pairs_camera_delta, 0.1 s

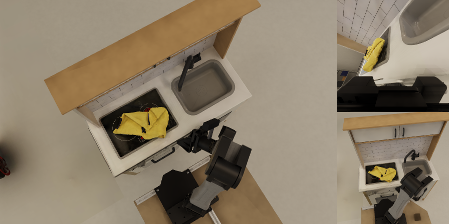R 56 128 1224, -78 -35 51, 59 -18 79, 33. Camera 1182, 0 -23 -97

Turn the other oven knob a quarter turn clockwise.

position x=+3 y=+1 z=+0 rotation rx=+0.0 ry=-1.2 rz=+0.9 grip=+25
